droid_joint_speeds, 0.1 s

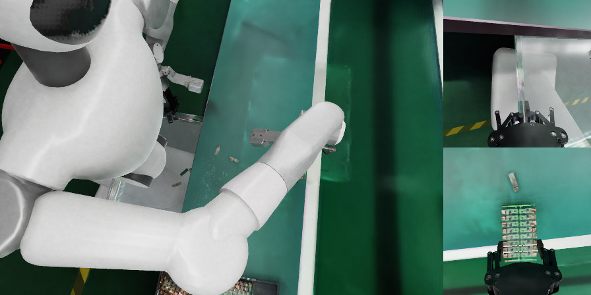R joints 77 -11 -96 -49 -18 -29 75, 441 121 71, 7 0 -100, -6 100 0, 64. L joints 4 77 104 -123 -75 -33 31, 3 218 -65, 33 -26 -91, 13 -94 31, 3. Camera 308 -167 842, -11 33 -94, 95 32 0

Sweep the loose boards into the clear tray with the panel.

[-0.08, 0.04, -0.03, -0.02, -0.10, 0.02, -0.07, 0.66, 0.00, 0.00, 0.00, 0.00, 0.00, 0.00, 0.00, 1.00]
